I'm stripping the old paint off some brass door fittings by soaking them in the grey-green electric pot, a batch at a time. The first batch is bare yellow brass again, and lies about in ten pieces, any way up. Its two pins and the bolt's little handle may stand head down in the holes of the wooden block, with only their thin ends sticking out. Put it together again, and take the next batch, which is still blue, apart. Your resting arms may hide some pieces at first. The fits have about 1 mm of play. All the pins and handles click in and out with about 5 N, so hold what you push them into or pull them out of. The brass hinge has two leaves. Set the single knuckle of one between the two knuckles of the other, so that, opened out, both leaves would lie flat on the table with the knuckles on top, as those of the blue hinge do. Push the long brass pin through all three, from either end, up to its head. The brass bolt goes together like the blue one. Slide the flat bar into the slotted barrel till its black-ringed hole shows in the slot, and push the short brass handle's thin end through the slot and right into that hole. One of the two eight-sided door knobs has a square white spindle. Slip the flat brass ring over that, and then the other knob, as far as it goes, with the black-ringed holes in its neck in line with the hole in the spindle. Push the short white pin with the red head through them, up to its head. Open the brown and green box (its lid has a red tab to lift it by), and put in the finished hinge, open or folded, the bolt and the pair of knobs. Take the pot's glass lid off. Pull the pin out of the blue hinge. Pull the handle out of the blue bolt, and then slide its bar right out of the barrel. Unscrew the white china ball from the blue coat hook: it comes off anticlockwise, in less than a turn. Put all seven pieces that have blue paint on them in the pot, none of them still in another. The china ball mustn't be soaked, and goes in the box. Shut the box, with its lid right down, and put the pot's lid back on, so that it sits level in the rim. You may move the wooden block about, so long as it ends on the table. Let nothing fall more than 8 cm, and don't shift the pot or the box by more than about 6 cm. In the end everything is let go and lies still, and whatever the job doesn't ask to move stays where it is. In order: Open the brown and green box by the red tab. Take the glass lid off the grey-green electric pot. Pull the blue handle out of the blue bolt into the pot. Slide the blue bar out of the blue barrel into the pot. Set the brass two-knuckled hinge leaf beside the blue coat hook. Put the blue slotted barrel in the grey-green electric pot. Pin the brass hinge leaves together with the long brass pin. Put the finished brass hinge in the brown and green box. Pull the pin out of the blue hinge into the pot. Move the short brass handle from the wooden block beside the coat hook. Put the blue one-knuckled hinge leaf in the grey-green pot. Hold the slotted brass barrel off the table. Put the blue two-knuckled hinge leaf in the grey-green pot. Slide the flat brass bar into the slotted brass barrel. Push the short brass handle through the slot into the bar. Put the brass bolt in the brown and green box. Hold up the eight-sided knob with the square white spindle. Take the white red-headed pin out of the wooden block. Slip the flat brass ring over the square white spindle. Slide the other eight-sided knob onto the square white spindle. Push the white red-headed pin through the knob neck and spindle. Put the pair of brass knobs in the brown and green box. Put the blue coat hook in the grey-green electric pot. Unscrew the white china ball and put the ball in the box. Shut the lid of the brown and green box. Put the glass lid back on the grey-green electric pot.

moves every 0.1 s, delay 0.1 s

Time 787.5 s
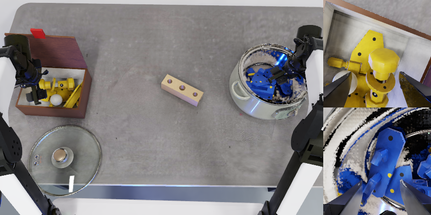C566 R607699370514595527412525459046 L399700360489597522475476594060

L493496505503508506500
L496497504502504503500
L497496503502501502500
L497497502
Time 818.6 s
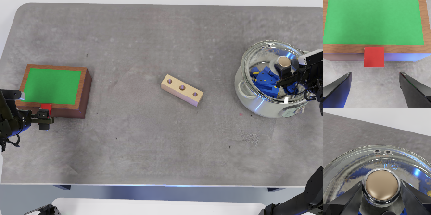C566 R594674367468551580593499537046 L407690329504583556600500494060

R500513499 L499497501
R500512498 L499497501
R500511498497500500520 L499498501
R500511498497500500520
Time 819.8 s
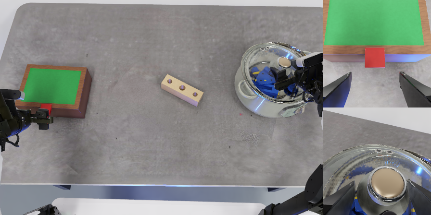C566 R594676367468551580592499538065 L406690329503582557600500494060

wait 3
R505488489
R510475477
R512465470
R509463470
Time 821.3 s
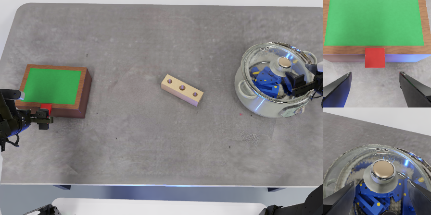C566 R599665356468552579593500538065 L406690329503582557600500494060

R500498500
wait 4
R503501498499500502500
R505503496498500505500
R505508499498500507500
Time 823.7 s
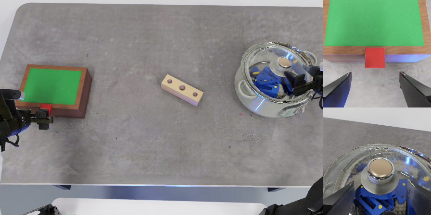C566 R600669358463549579592509538065 L406690329503582557600500494060

R497505507500500501494
R493509513500500501494
R492510514
R495506510
R497505508
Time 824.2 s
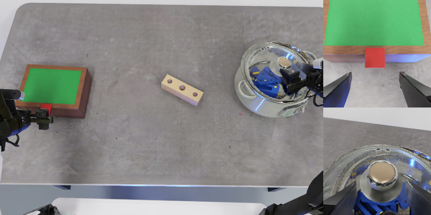C566 R597672361462549578592510538060 L406690329503582557600500494060

R497505508
R497504508
R499502505
R499501504
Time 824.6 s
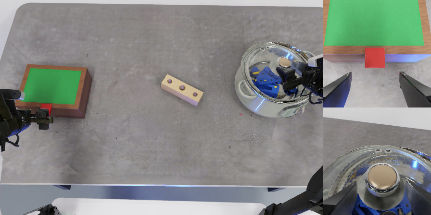C566 R596674364462550578592510538060 L406690329503582557600500494060

R498501506
R497502507
R498501507
R500499504
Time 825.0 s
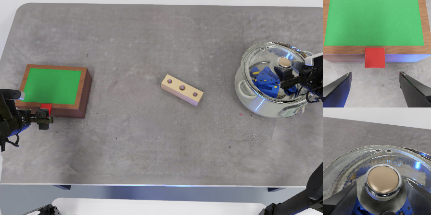C566 R595675366462550578592511538060 L406690329503582557600500494060

R501497503
R501497502501500499460
R501497502501500500460
R500497501501500500460
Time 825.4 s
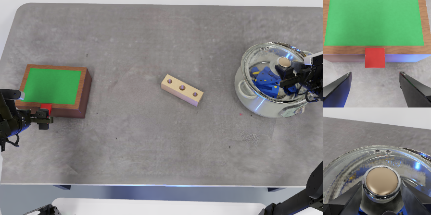C566 R595676367463550578592510537046 L406690329503582557600500494060

R499497501501499500460
R499497501501499500460
R499498501501500500460
R499497501
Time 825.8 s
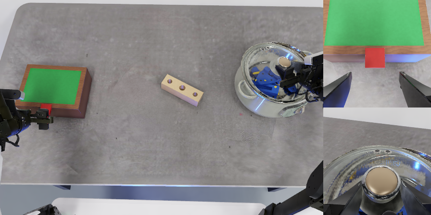C566 R595676367463550578592510537046 L406690329503582557600500494060

R500497501
R500498501
R500498501
R500498501
R500498501
R500498501
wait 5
R501495500501499499490
R502491501501499498490
R504488501502499497490
R505485502503500496490
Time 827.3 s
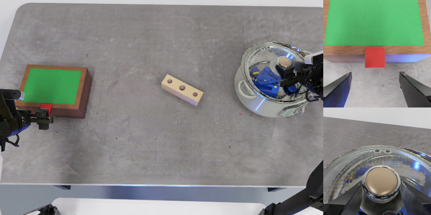C566 R595675367463550578592510537046 L406690329503582557600500494060

R506487503503500495490
R507490503504500495490
R508491503505499494490
R508492503505499494490
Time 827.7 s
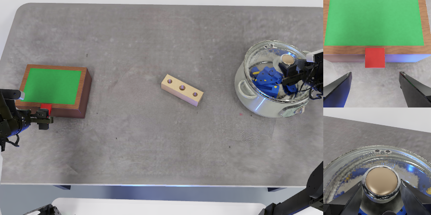C566 R597673367466551579593505537046 L406690329503582557600500494060

R506493503504499495490
R503493503503499497490
R501493502503499498490
R501492502
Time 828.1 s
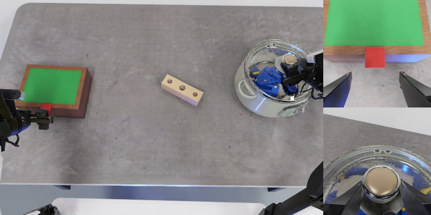C566 R599673368467551580593501537046 L406690329503582557600500494060

R501492502
R501493501
R501494501
R500495501
R499496500
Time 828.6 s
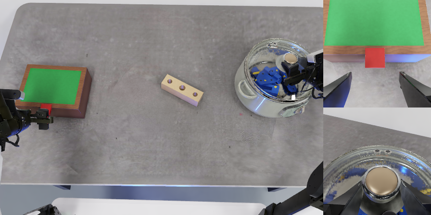C566 R599673368468550580593500537046 L406690329503582557600500494060

R499497500
R499498500
hold
hold
hold
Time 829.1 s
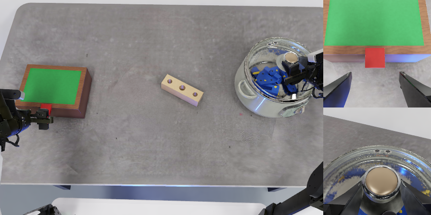C566 R599672368468550581593499538046 L406690329503582557600500494060

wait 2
R500502500
R500506499
R500508499
R500512498
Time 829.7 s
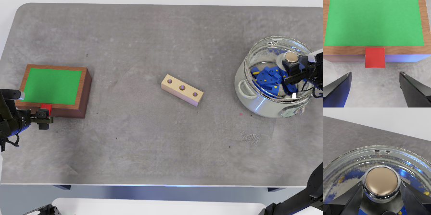C566 R599672369468549581592498538046 L406690329503582557600500494060

R500514498
R500514499
R500512499
R500513499
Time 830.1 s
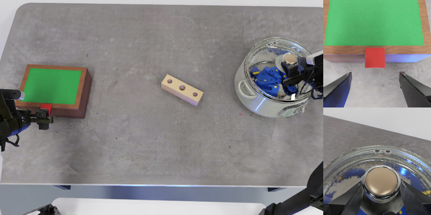C566 R599673368468548581592498538046 L406690329503582557600500494060

R500515498
R500514498
R500511499
R500508499498500501520
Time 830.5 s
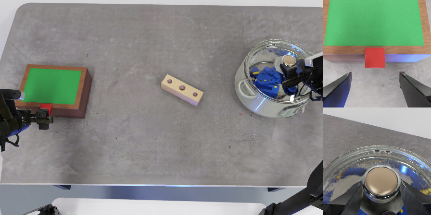C566 R599675368468548581592498538046 L406690329503582557600500494060

R500508499498500501520
R500508499498500501518
R503518496494503501500
R503520495493504501500
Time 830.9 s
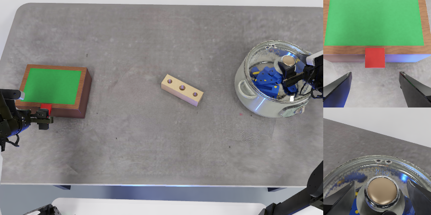C566 R599672369466544583591496540064 L406690329503582557600500494060

R503516496494503501500
R501510498496502501500
R500505499
hold
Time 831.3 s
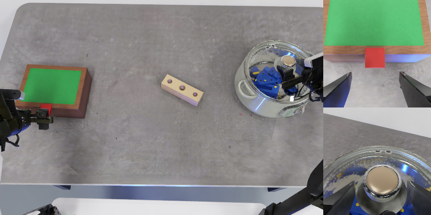C566 R599676368467548581592498538065 L406690329503582557600500494060

hold
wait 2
R505488489
R510476477
R512465470
